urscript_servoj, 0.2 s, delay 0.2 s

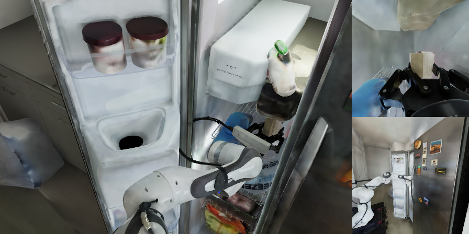R joints 45 67 -69 -73 -145 158 24, 919 6 112, 97 -18 15, -19 -98 1, 60. Camera 41 -87 905, 63 38 -68, 51 -86 0
servoj([0.7921, 1.1777, -1.2128, -1.2677, -2.5298, 2.7638, 0.4146])
rq_move(81)

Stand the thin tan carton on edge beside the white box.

servoj([0.7757, 1.1881, -1.1998, -1.2483, -2.5323, 2.7781, 0.4253])
rq_move(188)
